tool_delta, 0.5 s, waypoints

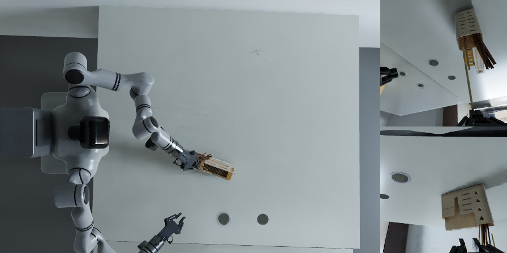R 25 1762 -380, 66 45 60, -67 -1 74, 17. L 89 1617 -143, 59 65 -49, 61 5 79, 2. Camera 1999, 4 100 1, 100 -4 0

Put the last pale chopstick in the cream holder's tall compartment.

R500500500500500500501 L583504569500500500498
